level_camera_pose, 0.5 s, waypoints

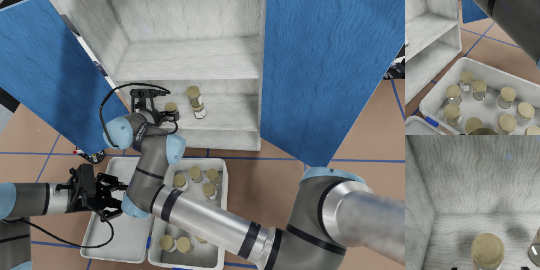R -255 663 528, 11 69 71, 99 0 -15, 72. L -332 652 225, 61 76 24, 36 0 -93, 48. Camera 923, -15 84 53, 98 18 0
R436666382511569571599500485072 L417663306561576524536500407048

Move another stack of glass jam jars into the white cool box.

R439671393510569571599500486072 L417663306561576524536500407007
